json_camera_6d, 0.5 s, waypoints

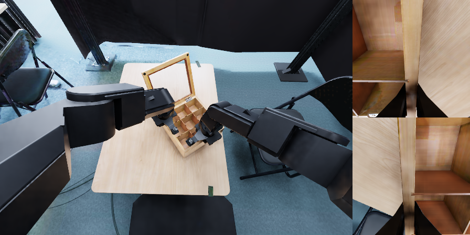R 131 101 717, 0 52 86, -54 -72 44, 12. L -59 24 764, -4 43 90, -84 47 -27, 12. Base. Camera 735, -1 -50 -87
{"right": {"position": [0.131, 0.101, 0.717], "rotation": [-0.843, 0.458, -0.281, -0.538, -0.722, 0.436], "gripper": 0.012}, "left": {"position": [-0.059, 0.024, 0.764], "rotation": [0.538, 0.770, -0.343, -0.842, 0.470, -0.266], "gripper": 0.012}, "base": [0.000, 0.000, 0.000]}

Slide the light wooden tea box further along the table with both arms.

{"right": {"position": [0.116, 0.135, 0.698], "rotation": [-0.941, 0.286, -0.181, -0.338, -0.810, 0.478], "gripper": 0.009}, "left": {"position": [-0.050, 0.021, 0.763], "rotation": [0.326, 0.861, -0.391, -0.945, 0.287, -0.155], "gripper": 0.008}, "base": [0.000, 0.000, 0.000]}
